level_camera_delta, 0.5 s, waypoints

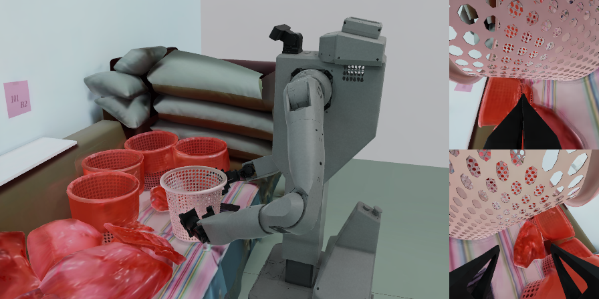R -77 861 1846, -91 19 -38, -37 -78 50, 89. L -169 852 1512, -47 20 86, 35 94 -3, 0. Camera 1016, 0 34 94, 100 0 0

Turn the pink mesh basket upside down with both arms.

R494513482515485504500 L489530518502510494500
